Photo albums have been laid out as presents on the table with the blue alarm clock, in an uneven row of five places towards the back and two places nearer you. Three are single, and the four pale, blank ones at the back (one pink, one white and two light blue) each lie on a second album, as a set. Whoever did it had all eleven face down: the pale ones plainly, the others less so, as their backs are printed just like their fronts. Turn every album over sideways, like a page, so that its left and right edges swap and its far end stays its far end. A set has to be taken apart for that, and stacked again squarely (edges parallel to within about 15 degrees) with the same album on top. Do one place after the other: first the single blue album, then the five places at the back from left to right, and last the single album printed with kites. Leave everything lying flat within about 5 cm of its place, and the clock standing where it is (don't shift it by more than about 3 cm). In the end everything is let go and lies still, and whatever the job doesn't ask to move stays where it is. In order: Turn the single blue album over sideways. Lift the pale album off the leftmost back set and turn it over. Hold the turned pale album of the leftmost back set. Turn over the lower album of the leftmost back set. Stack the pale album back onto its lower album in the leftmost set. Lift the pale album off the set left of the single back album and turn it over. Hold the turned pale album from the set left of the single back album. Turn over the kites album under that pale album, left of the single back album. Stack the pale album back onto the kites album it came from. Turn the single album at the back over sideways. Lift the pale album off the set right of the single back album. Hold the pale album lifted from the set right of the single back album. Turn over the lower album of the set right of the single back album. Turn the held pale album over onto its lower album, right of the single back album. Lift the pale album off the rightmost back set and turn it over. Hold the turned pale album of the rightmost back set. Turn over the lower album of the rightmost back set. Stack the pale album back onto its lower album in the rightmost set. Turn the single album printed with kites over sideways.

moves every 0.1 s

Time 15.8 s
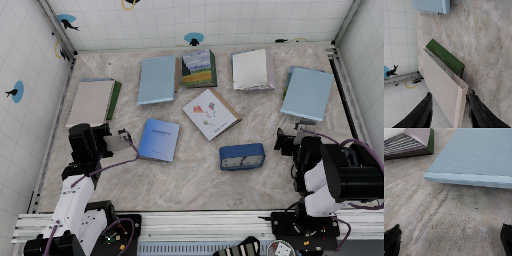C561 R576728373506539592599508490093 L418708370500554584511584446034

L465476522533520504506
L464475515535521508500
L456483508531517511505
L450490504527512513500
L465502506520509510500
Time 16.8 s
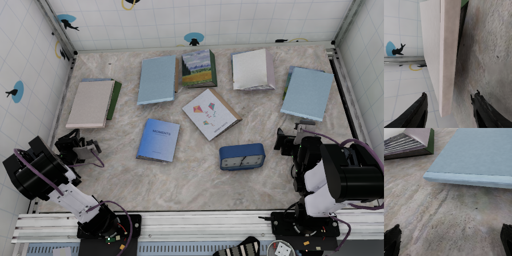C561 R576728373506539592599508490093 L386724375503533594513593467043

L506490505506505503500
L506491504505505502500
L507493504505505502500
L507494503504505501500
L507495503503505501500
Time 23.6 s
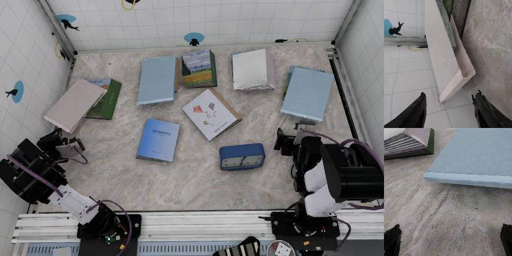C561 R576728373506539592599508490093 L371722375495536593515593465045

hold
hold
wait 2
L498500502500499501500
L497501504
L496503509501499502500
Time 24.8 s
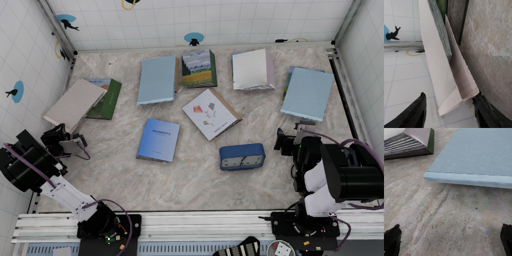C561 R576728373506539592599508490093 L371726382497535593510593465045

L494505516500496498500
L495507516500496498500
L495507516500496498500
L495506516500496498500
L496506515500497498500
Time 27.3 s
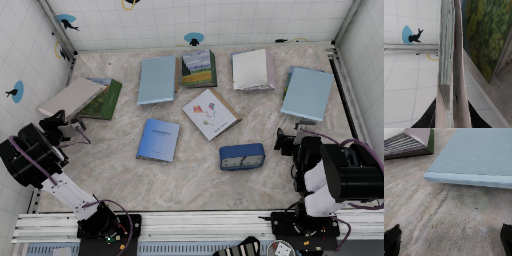C561 R576728373506539592599508490093 L371715393497524597512597477016

L498493496
L499497497
hold
hold
hold
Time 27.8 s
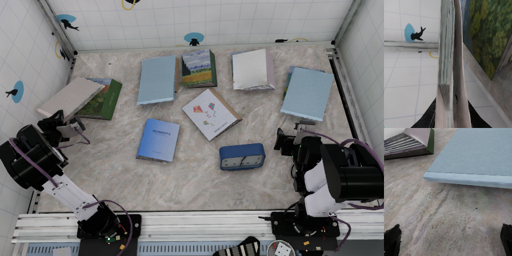C561 R576728373506539592599508490093 L371714392496523597513597478016

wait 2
R489503498497491502500 L507487501505503498490
R479506496493482505500 L515475502510506495490
R475483504499472505500 L535462499514511481490
R476460514506466504500 L551452497517516469490
R472442521511467508500 L564449495515520456490
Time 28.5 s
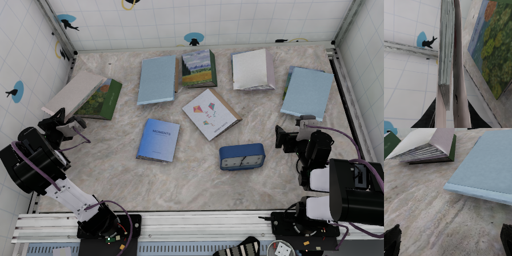C561 R572720376485535592599513511093 L379706390505513599533593486016

R465440519511468513500 L571449496512524448490
R450448510504470526500 L574456495504525441490
R443451505499474537500 L572462493497525437490
R433455500488474548500 L571470493487525435490
R426456498481473553500 L570477493480525434490
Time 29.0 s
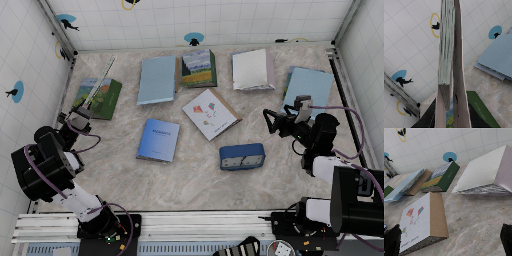C561 R553702381447519583579546540093 L406691388536496593582549470016

R425457498472473554500 L566489496471520432490
R427458497467472553500 L563500499463516432490
R430459498461472549500 L564503499457515435490
R433461498457472546500 L563505500453514438490
R441466502461477537500 L564505500450514441490
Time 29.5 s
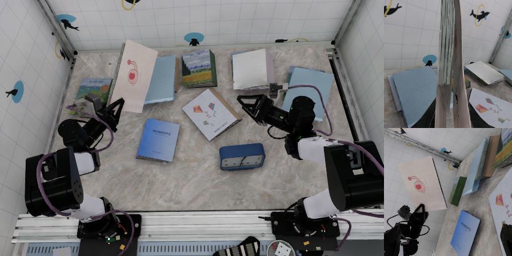C561 R525691380416508553523595522093 L436686385560496580574464443016

R448472506466482529500 L564506500448514444490
R461481514477493519500 L567504498445515448490
R470487521486501512500 L569498497445517452490
R474492522492504506500 L564490498450516459490
R475495525495506503500 L558486500455514465490
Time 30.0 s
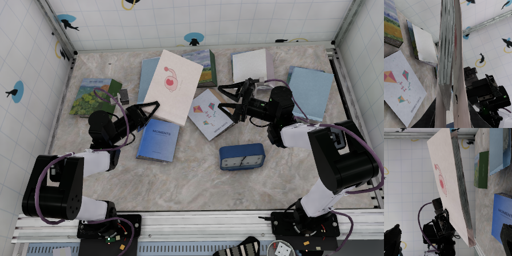C561 R510687383409505541504600497093 L463688381578502563525407472016

R474498524496505502500 L541488502466509474490
R473503524495505500500 L529492505474506482490
R475502519497503500500 L515497509484501490490
R476498514499501501500 L508499511491499495490
R485496510 L505500510496498498490
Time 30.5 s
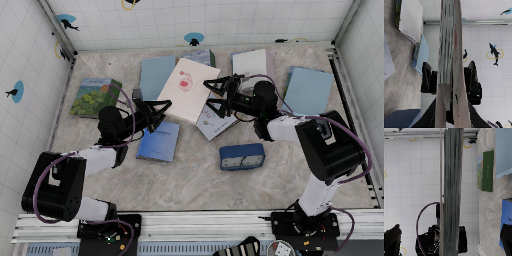C561 R498687388409504541503600496093 L474685378584501554500400503016

R492497509500501501500 L504499510
R497497508500502501470 L504499510
R498497508500502500470 L505499510
R498497508500502500484 L504499508
R498497508 L502499505
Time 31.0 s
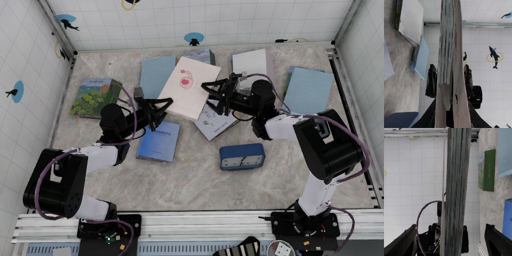C561 R497686388409504540502600496063 L475685380584502555499400504016

R499499507 L501499502
R499502504
R500503502
R499502501
hold
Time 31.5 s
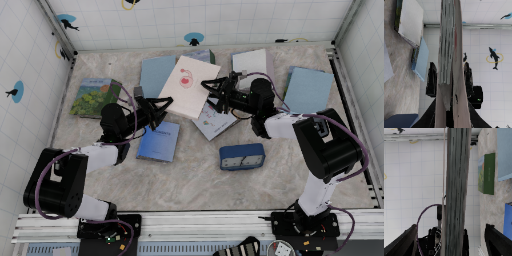C561 R497686390409504542503600496063 L475685381583502555499400504016

hold
hold
hold
hold
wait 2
R500499499500500501493
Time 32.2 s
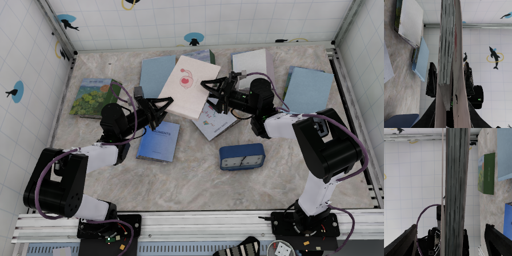C561 R497686390409504542503600495061 L475685381583502555500400503016

R500499499500500501493 L500500499
R500499500500500501479
R501499500501500500482
R501499500501500500474 L499500499
R501499500501500500482 L499500498
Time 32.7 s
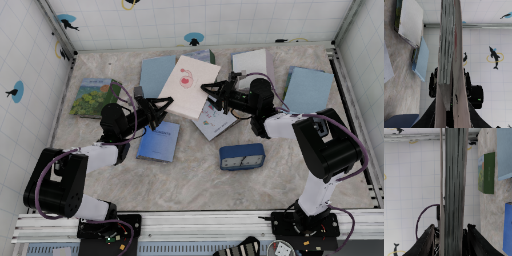C561 R497686390409505542503600495026 L475685381583502555500400503016

R501499500501500500470 L499500498
R501499500501500500478 L499500498
R501500500501500500486 L500500497500501500514
R501500499501500500486 L500500495500502500507
R501500499501500500486 L497501488500506500525
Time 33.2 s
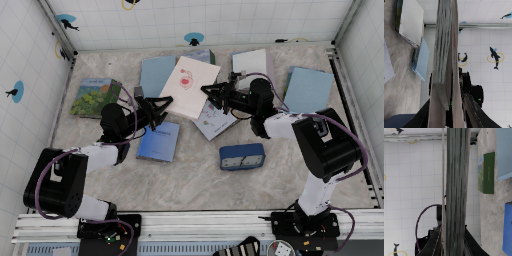C561 R497687390409505542503600494015 L475685381583502555500400504025

L494502480499509500517
R501498499 L482504473498508500515
R500498499 L471509468495506500506
R500498499 L459521470487500500500
R500498499 L455530475478495500500
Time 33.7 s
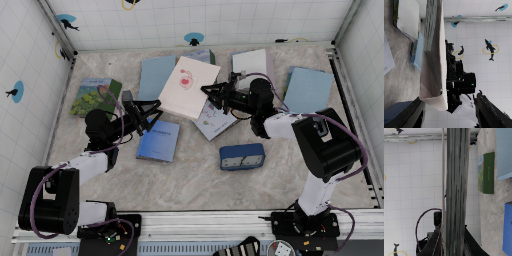C561 R497687390409505542503600494015 L464682374585500553499400501047

L443541490466482498500
L435551501457472495500
R501498499 L430555508455466491494
L429557510455464488494
L429550512465465489492
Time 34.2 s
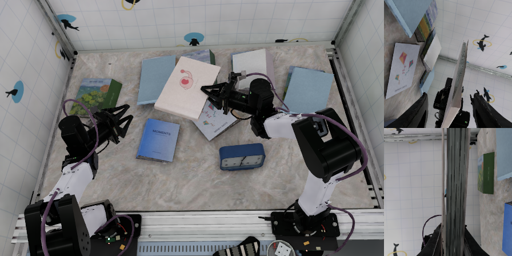C561 R497687390409505542503600495015 L437692376561518577488406532040

L430540514475467491495
R500498499 L429529520489472499494
R500497500 L428523524499475505500
R500497500 L428524524506479513500
R500497500 L429521524511482521500
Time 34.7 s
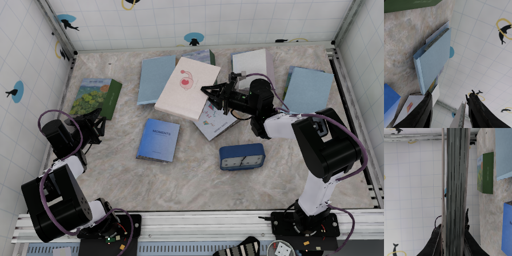C561 R497687390409505542503600494015 L410705384531528591476410536034

R500497500 L431522523511485525495
R500497500 L434522522511486527495
R500497500 L452528520507490520500
R500498500 L469536517502493513500
L486533511498497506500
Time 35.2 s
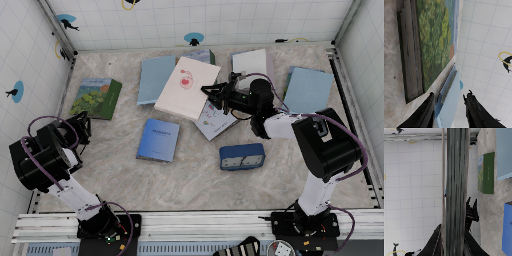C561 R497687390409505542503600495015 L391720391514530594491405531029

L495528506496499502500
L498516502
L499511500
L500509499
L501509499
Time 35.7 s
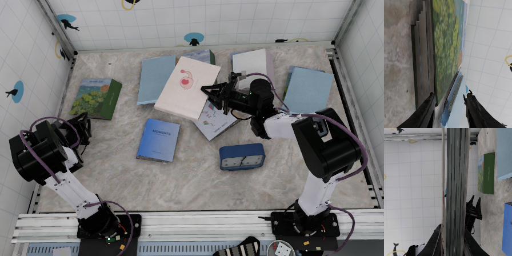C561 R497687390409504542503600495015 L390723393513531594493406532029

L501509499
L501510498
L501508498
L501505498
L501503499
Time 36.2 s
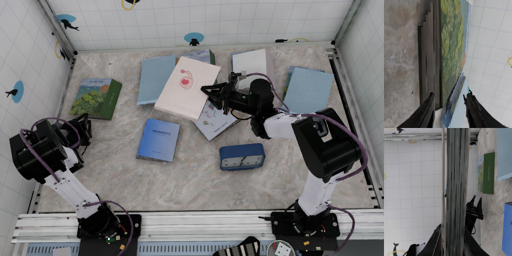C561 R497687390409504542503600495015 L390725393512532594492406533029

L501503499
L501502499
L501501499
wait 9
L500501501
L500502503501500500500
L500506508
L500509513
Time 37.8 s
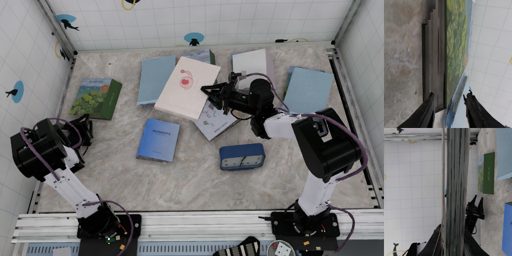C561 R497687390409504542503600495015 L391727393513533593492406534029

L499508516
L496502520
L495498521503499501500
L495499520
L496499517
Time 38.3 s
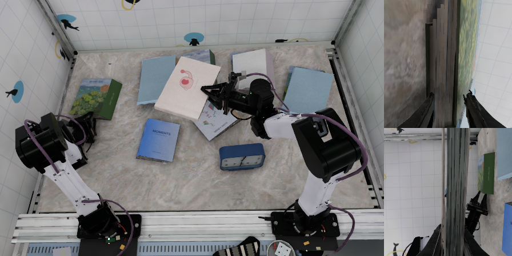C561 R497687390409504542503600495015 L392730398514534593494406535029

L497499513
L497497509502499498493
L498497505501500498493
L497494504503500498482
L498491504504500498486
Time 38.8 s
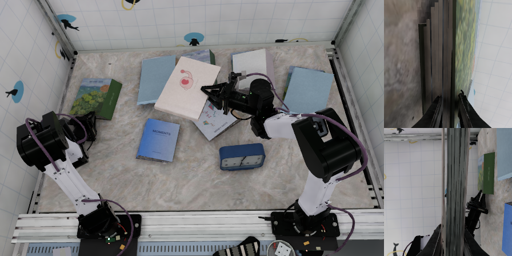C561 R497687390409504542503600495015 L392730400514532594494406533012

L497485504506499498485
L496481503506499497491
L497475504507499497495
L498468506508499496495
L497459506509499497495
